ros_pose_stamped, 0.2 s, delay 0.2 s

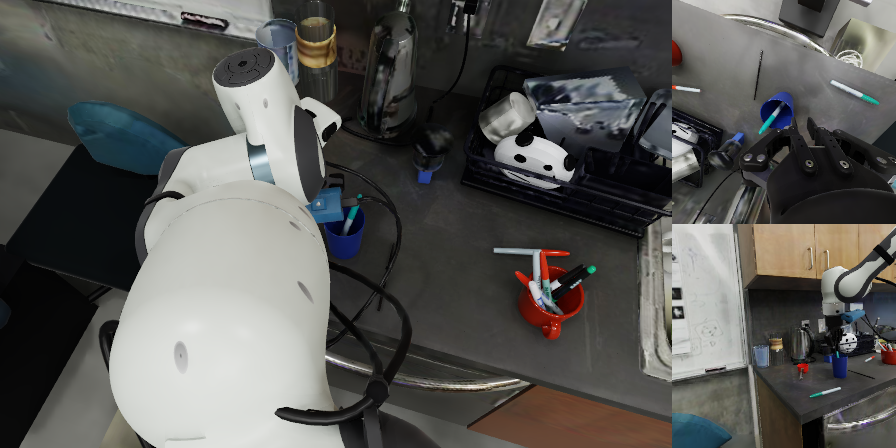R 403 168 146, 11 -12 -99, -31 94 -15, 25. Camera 14 -17 836, 47 17 -86, 31 -95 -2
pose: {position: {x: 0.4035, y: 0.1681, z: 0.1458}, orientation: {x: -0.161, y: 0.984, z: -0.067, w: 0.046}}
gripper: {position: 0.0254}

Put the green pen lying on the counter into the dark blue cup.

pose: {position: {x: 0.3878, y: 0.2290, z: 0.1269}, orientation: {x: -0.317, y: 0.941, z: -0.108, w: -0.040}}
gripper: {position: 0.0251}
